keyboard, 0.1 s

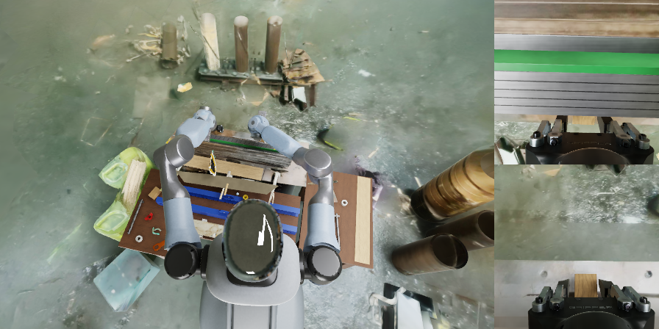R 63 1234 820, 9 92 38, 98 -1 -20, 42. L -186 1234 871, 10 90 42, -98 1 21, 42. Camera 1794, -1 88 47, 100 2 0

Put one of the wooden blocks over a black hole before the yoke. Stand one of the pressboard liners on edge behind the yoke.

R> a2 r14 s4 L> a1 r13 s4
